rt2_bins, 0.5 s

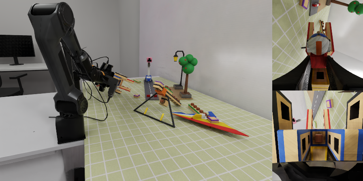R 207 -24 138, 62 73 -29, -41 -2 -91, 31. L 209 39 132, 68 -67 -30, 41 1 91, 28. Camera 32 -842 319, 35 89 -28, 93 -36 1

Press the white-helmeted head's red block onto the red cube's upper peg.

0 128 128 128 128 128 128 255 130 124 126 128 128 127 255
